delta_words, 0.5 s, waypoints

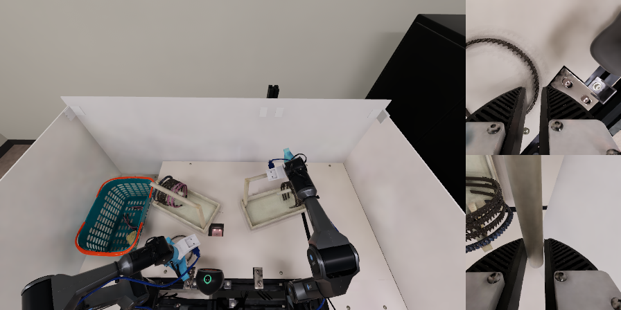R 260 682 488, 25 78 57, -28 -50 82, 17. L -195 873 161, 11 99 7, 58 -1 -81, 15. Camera 923, 1 77 64, 100 -1 0

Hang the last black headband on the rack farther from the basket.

R right 0 tipaway 0 close 17 L left 5 down 36 near 5 tipnear 1 cw 5 tipleft 1 open 1
